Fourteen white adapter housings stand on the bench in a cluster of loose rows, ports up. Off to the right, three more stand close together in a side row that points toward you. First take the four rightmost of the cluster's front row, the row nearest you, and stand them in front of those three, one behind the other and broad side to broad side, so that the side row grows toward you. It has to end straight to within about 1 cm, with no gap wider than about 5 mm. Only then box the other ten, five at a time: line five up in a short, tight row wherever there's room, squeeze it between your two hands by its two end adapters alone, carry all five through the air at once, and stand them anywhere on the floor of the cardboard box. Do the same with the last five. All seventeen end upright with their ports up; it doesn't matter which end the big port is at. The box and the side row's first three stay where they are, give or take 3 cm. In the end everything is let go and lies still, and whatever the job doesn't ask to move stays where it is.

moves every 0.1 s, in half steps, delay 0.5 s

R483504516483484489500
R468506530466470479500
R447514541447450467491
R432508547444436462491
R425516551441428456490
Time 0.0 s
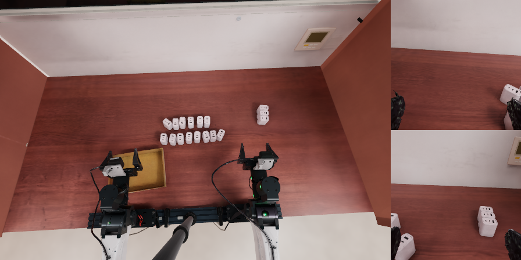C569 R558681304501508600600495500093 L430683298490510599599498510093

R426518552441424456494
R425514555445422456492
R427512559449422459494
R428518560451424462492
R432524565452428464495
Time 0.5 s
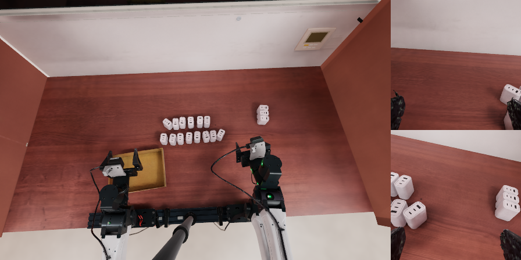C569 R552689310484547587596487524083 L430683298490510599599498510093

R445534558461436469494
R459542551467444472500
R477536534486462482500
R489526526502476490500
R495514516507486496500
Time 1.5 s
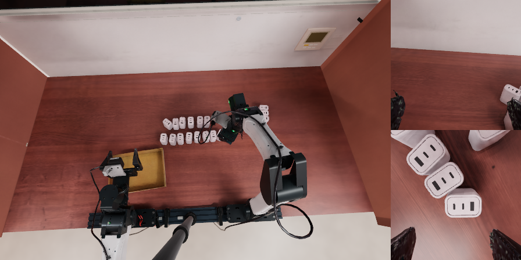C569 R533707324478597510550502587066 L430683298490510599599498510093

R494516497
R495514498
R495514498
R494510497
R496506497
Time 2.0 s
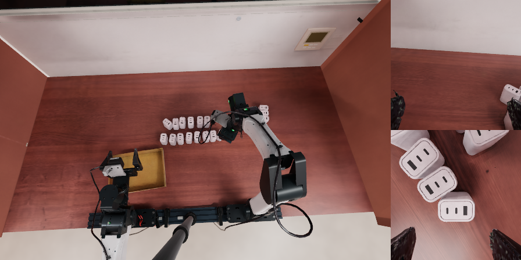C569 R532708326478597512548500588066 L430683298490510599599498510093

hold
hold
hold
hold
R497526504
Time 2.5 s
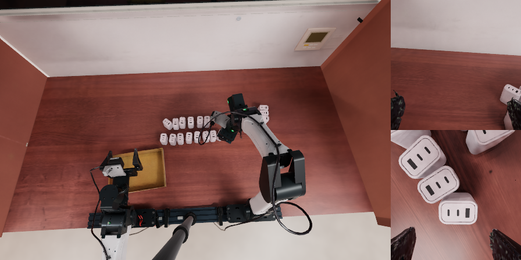C569 R532709326478597511547501588066 L430683298490510599599498510093

R495552507
R496564502
R498558496
R496536497
R497520499
R497508499
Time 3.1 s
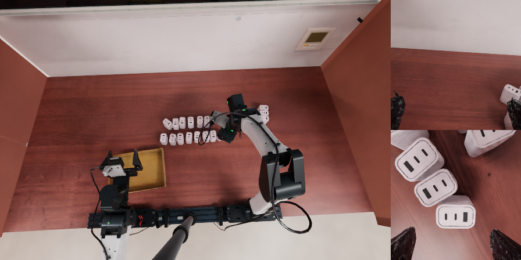C569 R532712327478597512546499589066 L430683298490510599599498510093

hold
hold
hold
hold
hold
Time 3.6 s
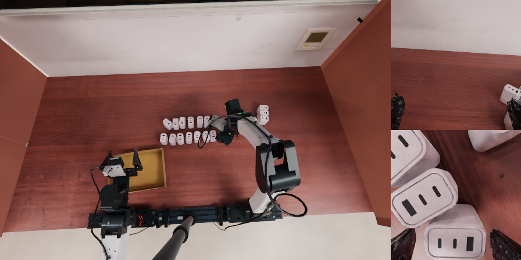C569 R531721327478597511546501589066 L430683298490510599599498510093

R500500500500502500464
R500500500500502500464
R500500500500502500483
R500500500500502500488
R500498500500502500488
R500498500500500500488
R498446510505500502490
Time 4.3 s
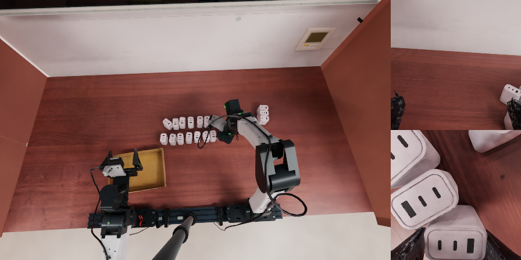C569 R531722327478597511546500589045 L430683298490510599599498510093

R496392518513500502490
R515348524515508503490
R531318538524516503490
R578366536520550503490
R620426530513582502490
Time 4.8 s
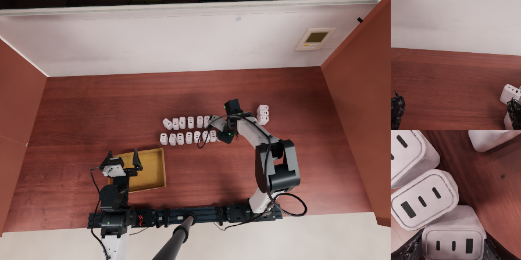C569 R531722327478597510546501589043 L430683298490510599599498510093

R655468525505606502490
R667482516501616502490
R674488526502616499490
R678490533502614499490
R653500533502602499490
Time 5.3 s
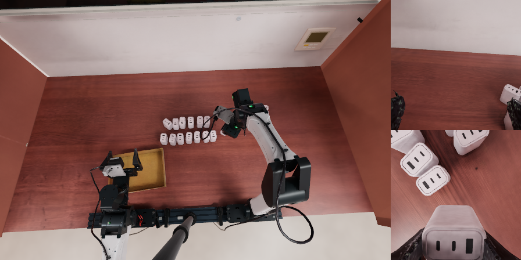C569 R537700328479596516557499582043 L430683298490510599599498510093

R628510532504590498490
R577522514501558497490
R543530500498534496490
R523526497498518496490
R516528492496510497490
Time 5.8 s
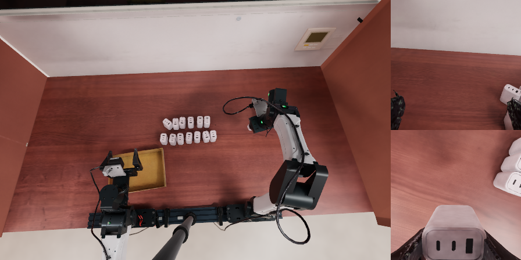C569 R570700332493597525597501524043 L430683298490510599599498510093

R516518496498508496490
R517510498498506496490
R517504498
R515502499
R515498499
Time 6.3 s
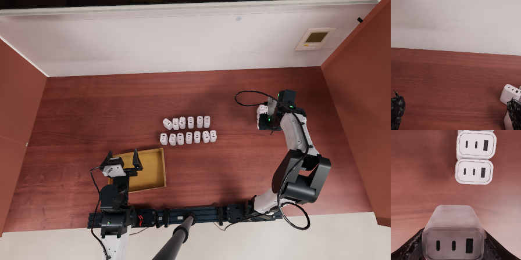C569 R580706334500597525600502494043 L430683298490510599599498510093

R515498499
R515498499
R512498501
R507498501
R504498503
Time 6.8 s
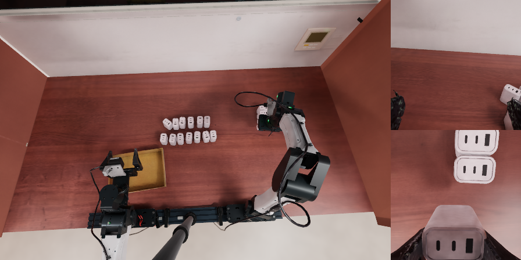C569 R580708334500597524600502493043 L430683298490510599599498510093

hold
hold
hold
hold
hold
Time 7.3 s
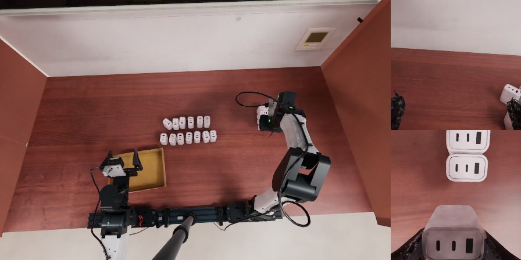C569 R581708333502597524600500491043 L430683298490510599599498510093

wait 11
R505518509
R508536516
R512554519
R512560519
R509552513
R506540511
R504522507
R504514507
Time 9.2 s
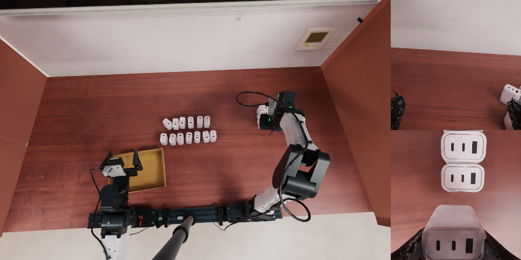C569 R583712336503597525600500491043 L430683298490510599599498510093

R502506504
hold
hold
hold
hold
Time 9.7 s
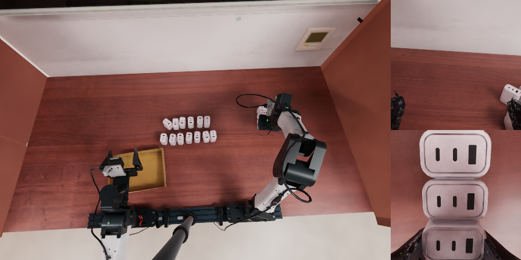C569 R585721339502597524599500490043 L430683298490510599599498510093

hold
R500500500500498500518
R500500500500498500518
R500500500500498500512
hold
hold
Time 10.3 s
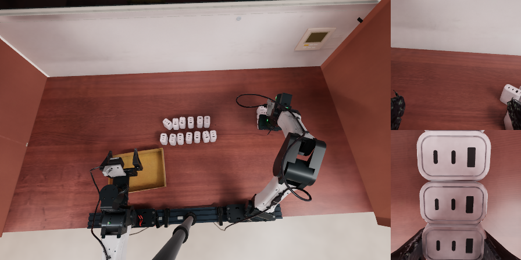C569 R585721340502597524600500490043 L430683298490510599599498510093

hold
R499454503504500500500
R500404504508500498500
R485368501510492497500
R471342501514484497500
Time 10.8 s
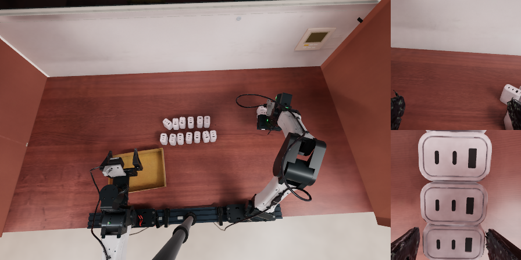C569 R585721340502597524600500491059 L430683298490510599599498510093

R431388484510450497500
R393448468504418500500
R359488459498394501505
R348504447495384503505
R350500447496382502505
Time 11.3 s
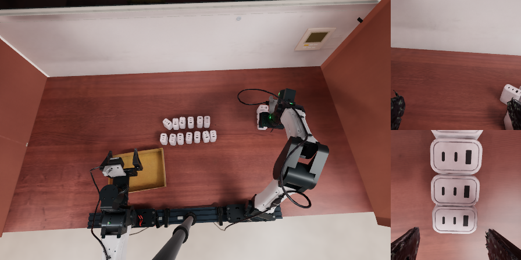C569 R585710338502597522600500492059 L430683298490510599599498510093

R353494448499380503500
R352498455500380504500
R353506462497380504500
R353506462498384505505
R354506463500386504505
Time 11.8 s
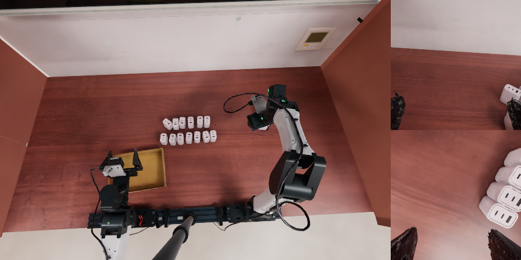C569 R565701335491597522590499543064 L430683298490510599599498510093

R378516469502400504500
R400528478503414505500
R443538482500444504500
R470540482497468504500
R484530486497484504500
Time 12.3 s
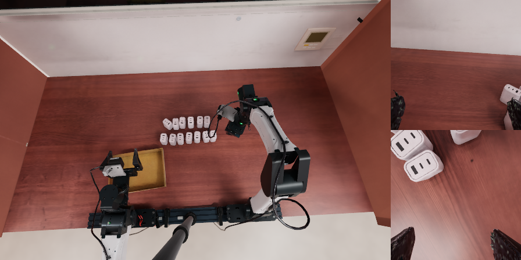C569 R537702329479597508536501593069 L430683298490510599599498510093

R488530477495492503500
R491530473492494502500
R490526472489496501500
R491520473489496501500
R491518473492496502500
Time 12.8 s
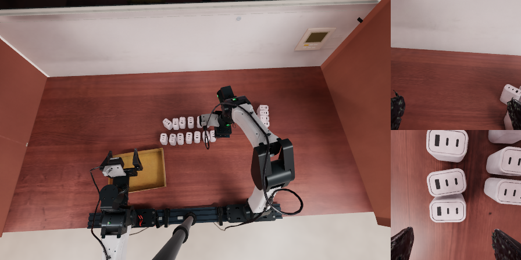C569 R523707329476597501495498600070 L430683298490510599599498510093

R489514474492496502500
R491512473492496502500
R491512473492496502500
R490510476492498502500
R493504483
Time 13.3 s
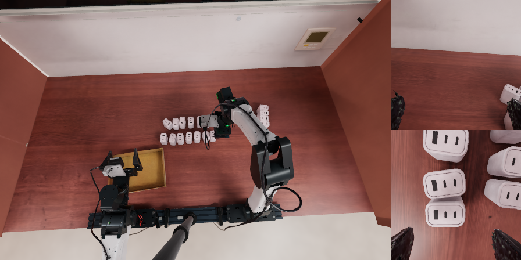C569 R523710329476597500493498600070 L430683298490510599599498510093

R495500491
R500500496
hold
hold
hold
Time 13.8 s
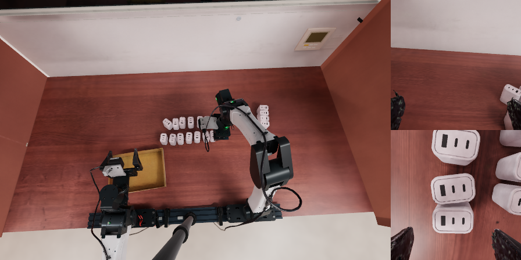C569 R522711326475597498491500600070 L430683298490510599599498510093

R502516499
R502534499
R500548500
R500554504
R501544502
R501530502
R500516504
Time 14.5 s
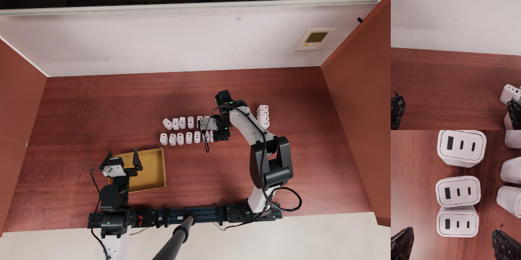C569 R521713325475597497491501600070 L430683298490510599599498510093

R499510507
R500508504
R500508504
R500508504
R500506504
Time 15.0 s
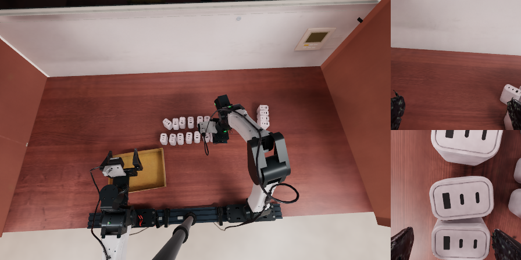C569 R521720325475597496491502600070 L430683298490510599599498510093

R501506502502502499460
R501504502502502499460
R501502502499502498481
R501498502499502498488
R501498502500500500488
R500498504502500499488
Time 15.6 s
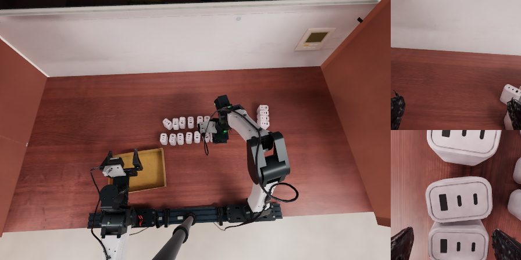C569 R521721325475597497491501600060 L430683298490510599599498510093

R499446512507500501490
R497392520513500502490
R509348525518506504490
R523320531525510505490
R559364523520544503490
R589422519515578503490
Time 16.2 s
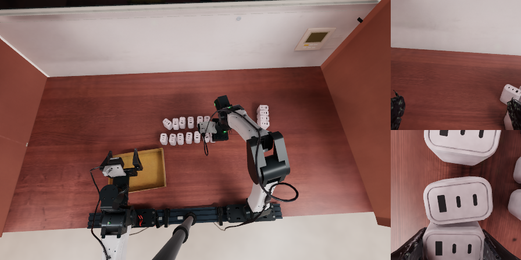C569 R521721325475597496492502600043 L430683298490510599599498510093

R619466512505604502490
R632486503501614502490
R636486505501618502490
R641482505502618504490
R639482506504620503490
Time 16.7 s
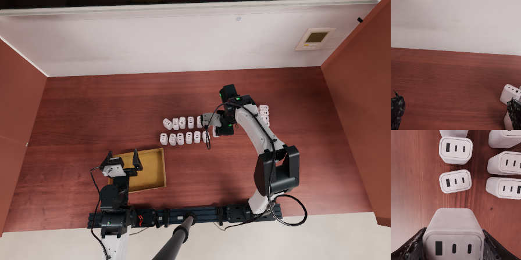C569 R525699326474597503503498600043 L430683298490510599599498510093

R640482504504620503490
R645490510503620501490
R652494518503620501490
R624522507499602498490
R594548498496584500490
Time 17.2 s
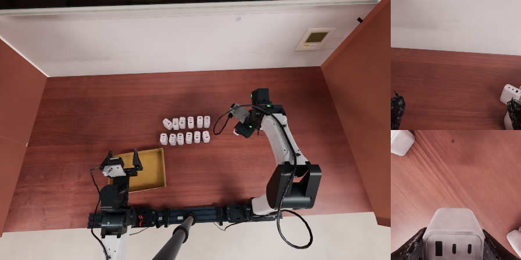C569 R551699327481596519568499573043 L430683298490510599599498510093

R554550496496554500490
R532548488496532500490
R520532494498516496490
R516522496500510496490
R516514496500506496490
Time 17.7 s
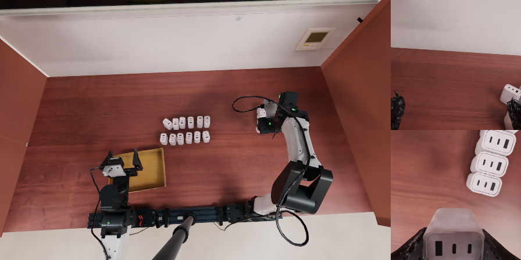C569 R577701330497596526600500510043 L430683298490510599599498510093

R513510495
R513506495
R514502497
R513502495
R514502497
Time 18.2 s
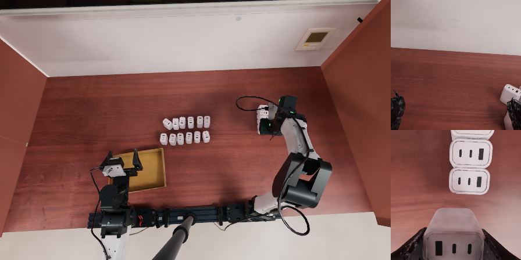C569 R581709329500597525600502493043 L430683298490510599599498510093

R514500497
R512500496
R510500497
R505498497
R503496501
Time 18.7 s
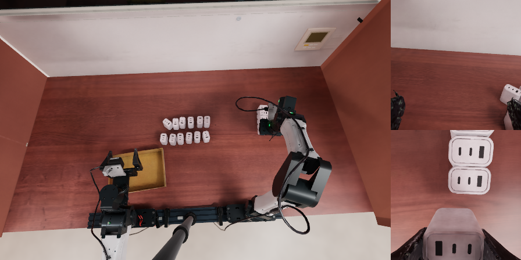C569 R581710329500597524600501493043 L430683298490510599599498510093

R501496502
R501496502
R501496502
R498496501
R499496503
